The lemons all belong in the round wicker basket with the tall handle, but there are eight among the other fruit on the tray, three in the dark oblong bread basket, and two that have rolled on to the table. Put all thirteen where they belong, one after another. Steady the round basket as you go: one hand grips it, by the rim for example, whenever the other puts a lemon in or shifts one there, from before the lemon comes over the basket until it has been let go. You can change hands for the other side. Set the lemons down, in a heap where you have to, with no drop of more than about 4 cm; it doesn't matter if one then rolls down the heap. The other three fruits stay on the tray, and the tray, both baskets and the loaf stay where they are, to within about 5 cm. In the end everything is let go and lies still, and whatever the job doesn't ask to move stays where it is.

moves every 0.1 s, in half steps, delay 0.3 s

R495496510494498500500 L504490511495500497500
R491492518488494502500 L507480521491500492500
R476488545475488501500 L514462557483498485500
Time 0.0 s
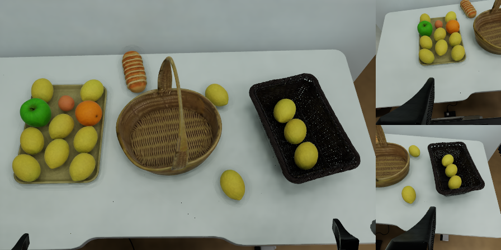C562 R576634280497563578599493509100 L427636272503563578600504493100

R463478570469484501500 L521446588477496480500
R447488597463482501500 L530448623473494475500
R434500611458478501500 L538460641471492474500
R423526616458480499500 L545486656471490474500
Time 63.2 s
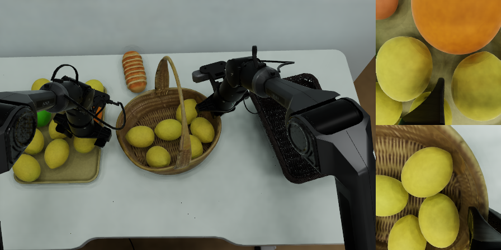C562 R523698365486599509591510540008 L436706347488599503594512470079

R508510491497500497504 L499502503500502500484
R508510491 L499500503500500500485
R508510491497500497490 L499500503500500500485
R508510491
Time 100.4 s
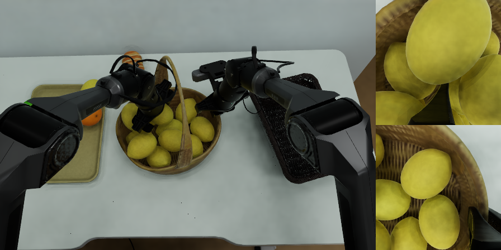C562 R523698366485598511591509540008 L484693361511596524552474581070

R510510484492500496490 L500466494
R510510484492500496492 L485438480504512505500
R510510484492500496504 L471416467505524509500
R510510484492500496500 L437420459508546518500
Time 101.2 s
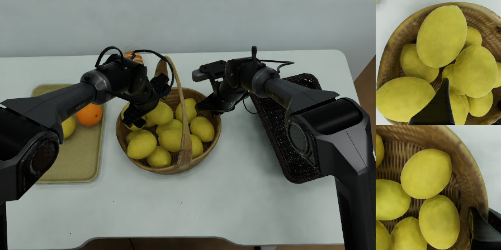C562 R523698366485598511591509540008 L478678356512596526568473569070

R510510484492500496500 L387474534504568526500
R510510484492500496500 L395478554503568522505
R510510484492500496490 L401476571502566520505
R510510484492500496492 L411494576502568518506
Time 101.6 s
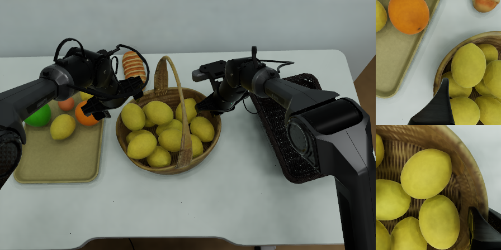C562 R523698366485598511591509540008 L459674358508596526591483537070

R510510484492500496504 L417506575499570517500
R510510484492500496500 L428528571497572516500
R510510484492500496500 L435544567496574514500
R510510484492500496490 L454572552497566511500
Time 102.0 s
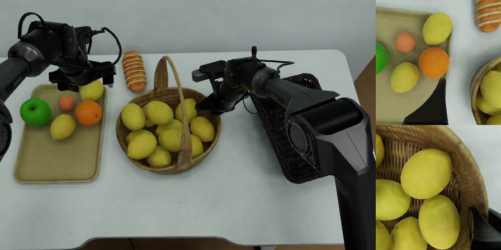C562 R523698366485598511591509540008 L442671371508596526600492502077

R510510484492500496492 L469592541497556509500
R510510484492500496504 L489586526497536505500
R510510484492500496500 L502570514496520501500
R510510484492500496500 L506538505498508501500
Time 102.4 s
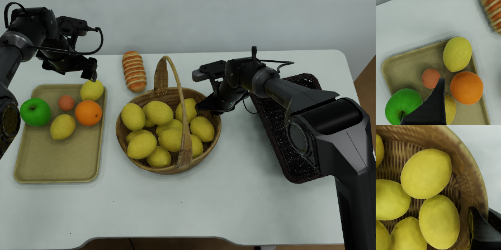C562 R523698366485598511591509540008 L432680382510597522594498466078

R510510484492500496500 L506514505
R510510484492500496490 L504502507
R510510484492500496492 L504500507
R510510484492500496504 L504500505
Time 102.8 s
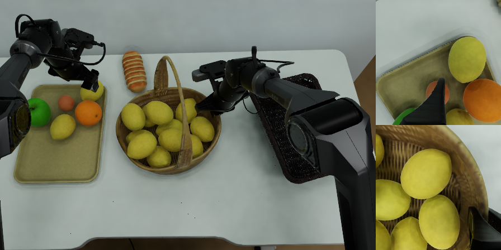C562 R523698366485598511591509540008 L432689383511598518591497458078

R510510484492500496500 L503502503
R510510484492500496500 L503502503
R512510484492500496490 L504502501
R510510484492500496492 L504502499
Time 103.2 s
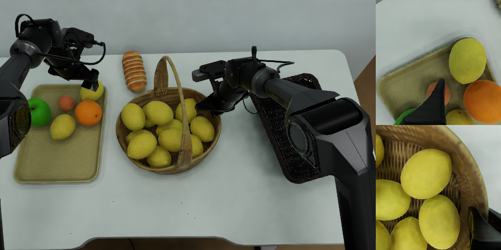C562 R523698366485598511591509540008 L432689384511598519591498458078

R510510484492500496504
R510510484493500498500
R510510484492500496500
R512510484492500496490
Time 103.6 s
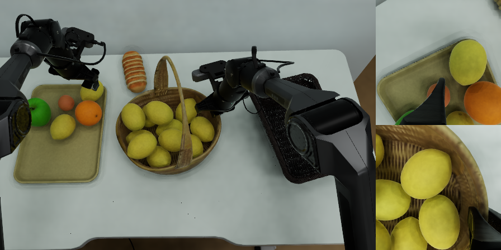C562 R523698366485598511591509540008 L433689384511597519591498458078

R510510484492500496504
R510510484492500496500 L503518503
R510510484492500496500 L505532509
R510510484492500496490 L509560516
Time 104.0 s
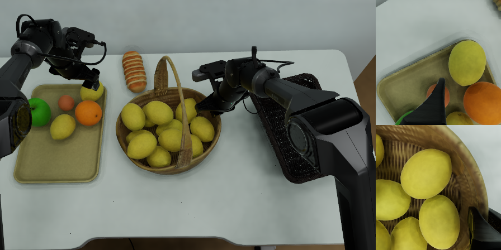C562 R523698366485598511591509540008 L433689384511597519591498458078

R510510484492500496492 L511578522
R510510484492500496504 L509574522
R512510484492500496500 L507564521
R510510484492500496500 L504540518
